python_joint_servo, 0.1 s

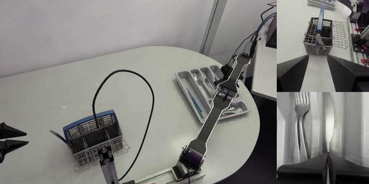R joints -54 164 155 -71 -10 -48, 353 -732 23, 23 -4 -97, -9 -100 2, 0. L joints 25 84 71 -92 46 107, 234 251 248, 14 -71 -69, -98 -20 1, 39. Camera -213 -5 867, 62 -23 -75, -34 -94 0
right.servo_j([-0.938, 2.864, 2.711, -1.244, -0.171, -0.836])
right.gripper.move(0.000)
left.servo_j([0.429, 1.461, 1.248, -1.607, 0.795, 1.864])
left.gripper.move(0.039)

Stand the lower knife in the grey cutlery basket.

right.servo_j([-0.947, 2.908, 2.799, -1.279, -0.187, -0.842])
right.gripper.move(0.014)
left.gripper.move(0.040)
